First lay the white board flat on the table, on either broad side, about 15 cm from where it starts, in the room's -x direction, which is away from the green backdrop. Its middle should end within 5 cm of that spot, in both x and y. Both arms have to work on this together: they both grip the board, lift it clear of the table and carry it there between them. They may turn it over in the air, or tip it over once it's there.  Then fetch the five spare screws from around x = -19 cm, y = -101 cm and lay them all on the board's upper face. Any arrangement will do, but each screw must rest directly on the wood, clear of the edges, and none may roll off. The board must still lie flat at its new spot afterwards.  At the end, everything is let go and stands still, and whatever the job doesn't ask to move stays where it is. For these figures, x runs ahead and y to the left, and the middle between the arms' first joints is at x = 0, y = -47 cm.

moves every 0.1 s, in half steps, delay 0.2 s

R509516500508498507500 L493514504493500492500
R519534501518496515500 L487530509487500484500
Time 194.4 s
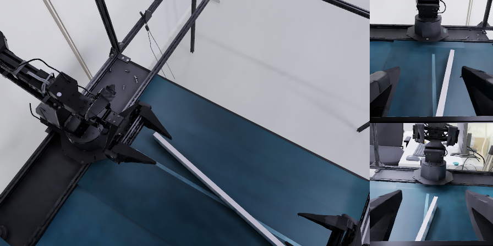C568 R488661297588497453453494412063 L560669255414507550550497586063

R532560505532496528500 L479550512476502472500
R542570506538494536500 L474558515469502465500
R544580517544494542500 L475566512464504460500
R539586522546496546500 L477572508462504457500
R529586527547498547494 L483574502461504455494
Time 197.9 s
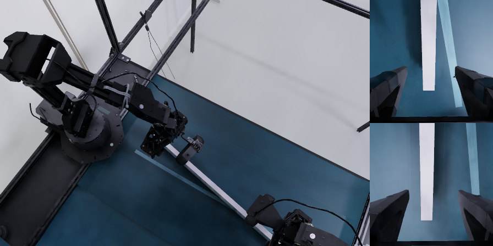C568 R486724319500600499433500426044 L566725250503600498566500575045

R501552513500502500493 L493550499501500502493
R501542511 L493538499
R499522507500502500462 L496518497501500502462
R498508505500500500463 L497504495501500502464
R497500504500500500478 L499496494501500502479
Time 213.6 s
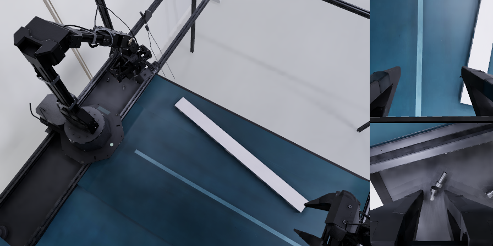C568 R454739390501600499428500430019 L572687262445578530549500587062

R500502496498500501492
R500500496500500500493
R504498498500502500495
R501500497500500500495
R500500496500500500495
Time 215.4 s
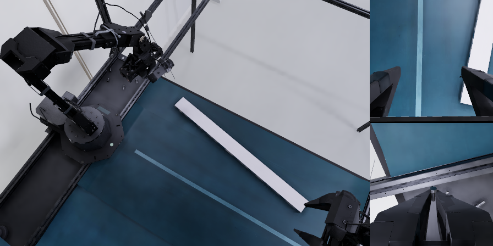C568 R471724379501600498431499428002 L572687262445578530549500587062

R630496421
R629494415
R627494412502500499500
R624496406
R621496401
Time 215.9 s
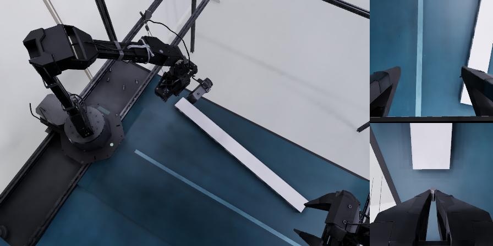C568 R502725359499600498433498426002 L572687262445578530549500587062

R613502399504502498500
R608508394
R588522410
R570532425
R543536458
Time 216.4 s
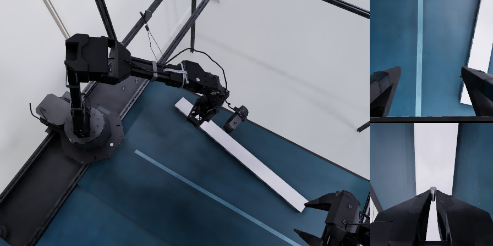C568 R523729338498600499432498426002 L572687262445578530549500587062

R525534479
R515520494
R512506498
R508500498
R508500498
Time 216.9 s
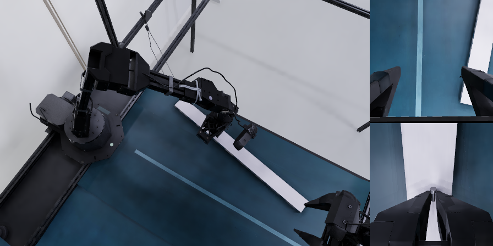C568 R526736334498600499432498427002 L572687262445578530549500587062

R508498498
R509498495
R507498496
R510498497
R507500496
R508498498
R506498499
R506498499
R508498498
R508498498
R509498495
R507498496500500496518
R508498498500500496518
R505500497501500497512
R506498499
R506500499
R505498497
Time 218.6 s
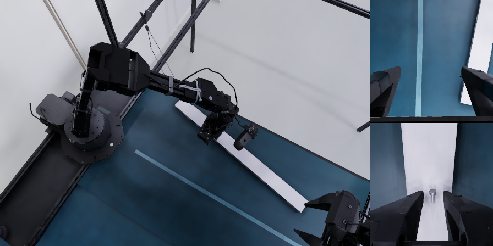C568 R526735334499600499432498426018 L572687262445578530549500587062

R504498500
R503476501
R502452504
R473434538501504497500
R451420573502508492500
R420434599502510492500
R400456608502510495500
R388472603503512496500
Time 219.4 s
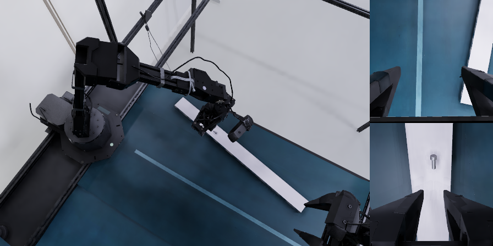C568 R518727344498600500429498430019 L572687262445578530549500587062

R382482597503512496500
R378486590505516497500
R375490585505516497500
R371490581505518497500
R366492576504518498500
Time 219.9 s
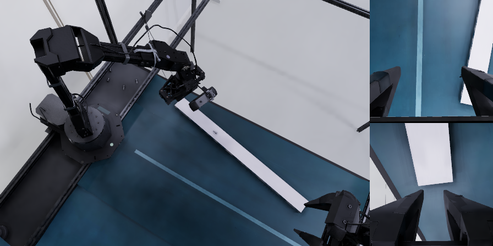C568 R493724366499600501420500440019 L572687262445578530549500587062

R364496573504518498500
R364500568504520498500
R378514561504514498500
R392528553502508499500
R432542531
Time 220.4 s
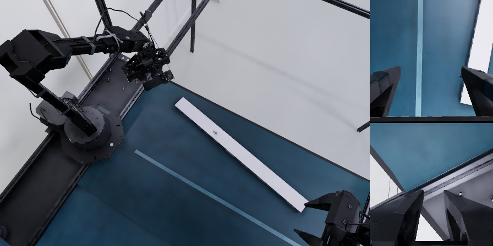C568 R464725383501600504412503453019 L572687262445578530549500587062

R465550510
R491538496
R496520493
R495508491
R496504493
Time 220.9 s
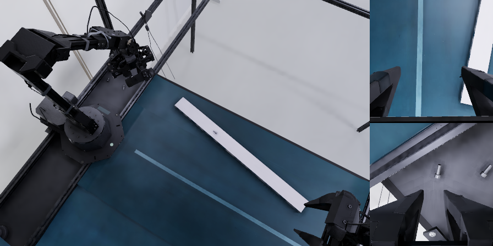C568 R455731388502600505411504455019 L572687262445578530549500587062

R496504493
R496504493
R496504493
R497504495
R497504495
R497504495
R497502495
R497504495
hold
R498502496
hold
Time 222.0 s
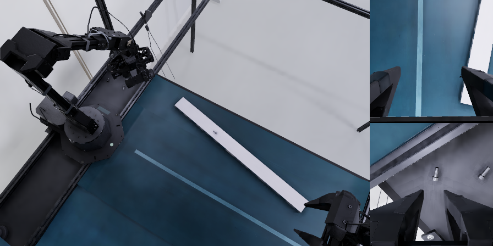C568 R455732388501600505411503455019 L572687262445578530549500587062

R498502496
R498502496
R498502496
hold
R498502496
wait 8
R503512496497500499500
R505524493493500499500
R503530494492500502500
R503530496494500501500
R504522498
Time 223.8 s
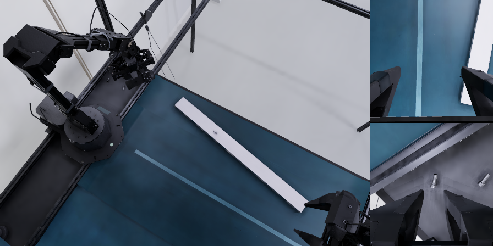C568 R455736386501600501411501455019 L572687262445578530549500587062

R503512501
R501508502
R500508500
R500504500498500501495
R500502500500500500495
